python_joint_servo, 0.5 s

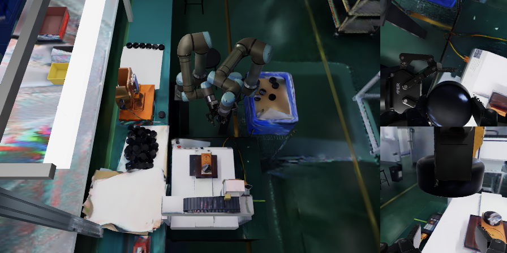R joints 102 -90 147 -217 -83 -182, 449 57 267, 89 31 -34, 33 -94 0, 73. L joints 58 -92 86 -81 -95 39, 448 59 357, -10 -3 -99, 93 34 -11, 62. Camera 1319 -154 1963, -45 0 -89, 0 100 0
right.servo_j([1.782, -1.573, 2.565, -3.787, -1.443, -3.179])
right.gripper.move(0.073)
left.servo_j([1.010, -1.599, 1.504, -1.415, -1.664, 0.677])
left.gripper.move(0.062)

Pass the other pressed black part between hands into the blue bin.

right.servo_j([1.394, -1.571, 2.567, -3.791, -1.446, -3.177])
left.gripper.move(0.048)
